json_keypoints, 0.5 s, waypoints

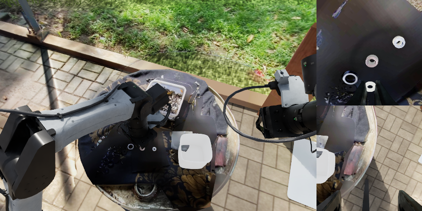R 280 -282 258, 41 5 -91, 16 -99 2, 59. L 293 59 57, -3 2 -100, -65 -76 0, 11. Camera 19 -24 696, 55 4 -83, 8 -100 0
{"right": {"points": [231.4, -287.5, 367.8, 273.9, -242.8, 257.5, 286.7, -321.0, 259.2]}, "left": {"points": [296.7, 56.1, 176.6, 283.4, 46.8, 56.7, 303.6, 70.3, 56.7]}}

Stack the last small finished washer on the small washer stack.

{"right": {"points": [231.3, -287.5, 367.8, 273.8, -242.3, 257.5, 286.8, -321.4, 259.3]}, "left": {"points": [280.8, 33.8, 173.9, 270.9, 26.6, 53.9, 288.3, 43.8, 53.9]}}
